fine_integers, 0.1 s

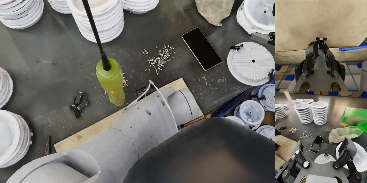R 354 -454 239, 90 36 -23, 37 -93 1, 121. L 244 -89 40, 0 0 -100, -11 -99 0, 13. Camera 193 31 791, 25 -14 -96, -48 -88 0
35407,-45430,23900,-22551,-4397,-17859,12060,24428,-8863,4010,31353,-1706,-18,1296

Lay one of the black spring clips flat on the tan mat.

35407,-45430,23900,-22551,-4397,-17859,12060,24428,-8894,3220,31400,-99,-2,0
